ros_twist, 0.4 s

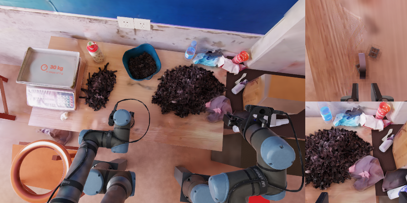R 372 -329 425, 49 -1 -87, -1 -100 0, 87. L 310 149 46, 0 0 -100, 99 -14 0, 19. Camera 210 3 1254, 21 3 -98, 13 -99 0

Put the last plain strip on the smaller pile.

right_twist: {linear: {x: 0.000, y: 0.000, z: 0.000}, angular: {x: 0.00, y: 0.00, z: 0.00}}
right_gripper: {position: 0.087}
left_twist: {linear: {x: -0.001, y: -0.001, z: -0.059}, angular: {x: 0.00, y: 0.00, z: -0.04}}
left_gripper: {position: 0.019}
